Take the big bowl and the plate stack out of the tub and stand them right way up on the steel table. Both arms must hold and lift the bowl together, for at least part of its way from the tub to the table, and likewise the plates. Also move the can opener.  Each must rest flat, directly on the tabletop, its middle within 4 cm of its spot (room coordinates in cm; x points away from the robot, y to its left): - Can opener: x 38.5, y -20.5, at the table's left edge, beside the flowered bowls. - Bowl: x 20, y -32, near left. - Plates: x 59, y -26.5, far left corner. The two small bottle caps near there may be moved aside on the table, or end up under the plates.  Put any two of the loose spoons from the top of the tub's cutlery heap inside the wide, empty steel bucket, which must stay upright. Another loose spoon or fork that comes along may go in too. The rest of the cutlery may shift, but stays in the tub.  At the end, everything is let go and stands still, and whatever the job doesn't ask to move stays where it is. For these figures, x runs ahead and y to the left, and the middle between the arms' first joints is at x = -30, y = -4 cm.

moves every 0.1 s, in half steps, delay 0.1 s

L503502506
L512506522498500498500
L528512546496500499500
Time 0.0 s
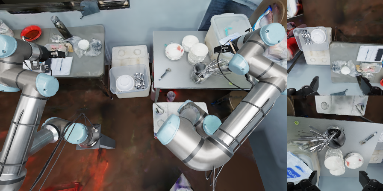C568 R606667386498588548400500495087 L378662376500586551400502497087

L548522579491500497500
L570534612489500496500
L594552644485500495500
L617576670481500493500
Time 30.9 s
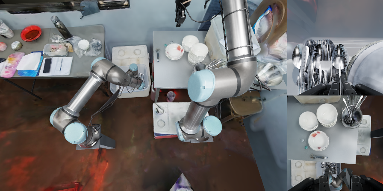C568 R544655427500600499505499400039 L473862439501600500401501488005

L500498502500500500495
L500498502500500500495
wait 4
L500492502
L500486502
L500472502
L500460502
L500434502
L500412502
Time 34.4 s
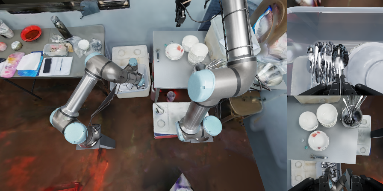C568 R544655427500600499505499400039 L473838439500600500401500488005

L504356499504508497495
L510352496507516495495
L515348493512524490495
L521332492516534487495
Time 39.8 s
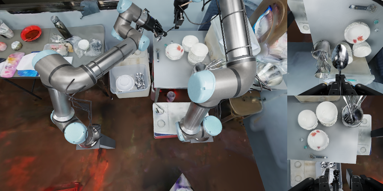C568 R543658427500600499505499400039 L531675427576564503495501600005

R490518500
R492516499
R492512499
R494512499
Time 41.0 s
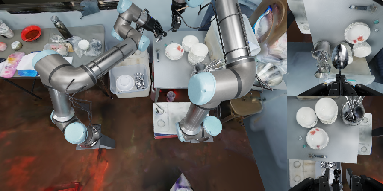C568 R540664427500600499505499400039 L531675427576564503495501600005

R496504499
R496504499
R496506499
R496506499
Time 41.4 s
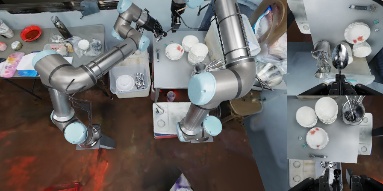C568 R540665427500600499505499400039 L531675427576564503495501600005

R496506499
R496506499
R496506499
R496506499
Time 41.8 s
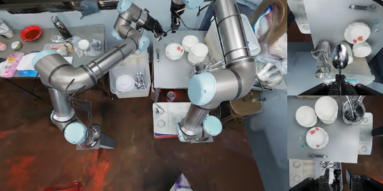C568 R540666427500600499505499400039 L531675427576564503495501600005

R498504498502500502460
R498502498502500502460
R498500498502500502460
hold
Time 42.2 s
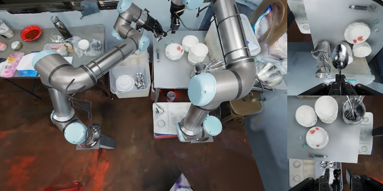C568 R539666427500600500505500400025 L531675427576564503495501600005

R500498498500500500475
R500498498500500500488
R500498498498500500488
R500498498500500500488
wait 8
L500502500500500500520
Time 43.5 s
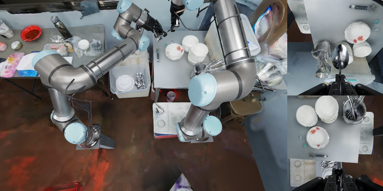C568 R539666427500600500505500400012 L531675426576564503495501600005

L500502500500500500520
L500502500500500500520
L500502500500500500520
L500502500500500500509
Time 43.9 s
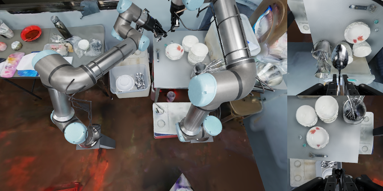C568 R539666427500600500505500400012 L531675426576564503495500600025

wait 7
L486488498
L473478499
L447452497500500500487
L424430497500500500487
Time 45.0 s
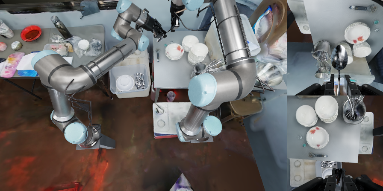C568 R539666427500600500505500400012 L529674426576564503495501600025

L418422496500500500487
L418420496
L438436497
L459454497
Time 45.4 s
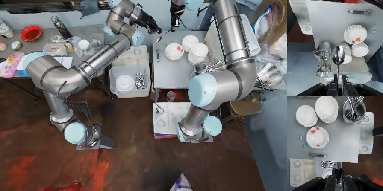C568 R539666427500600500505500400012 L520666426576565503495501600012

L475472498
L487482498
L494490499
L500496500
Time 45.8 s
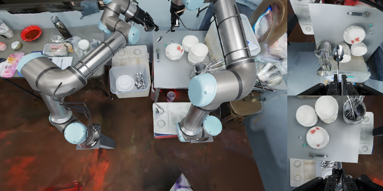C568 R539666427500600500505500400012 L516662426576565503495501600012

hold
L504504501
L504504501
L504504501
L504506501
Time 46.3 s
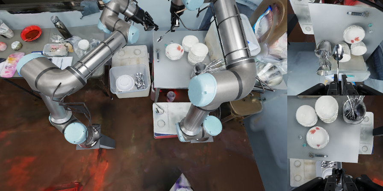C568 R539666427500600500505500400012 L516661426577564503495500600012

L504506501
L502506500
hold
hold
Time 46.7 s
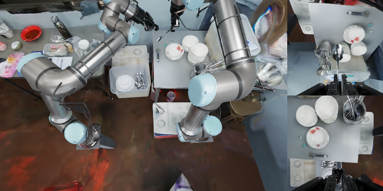C568 R539666427500600500505500400012 L517662426576564503495500600012

hold
R511500504498502500490
R538502518498508500490
R584504538498518500490
R642508558500530500490
R704510576500542500490
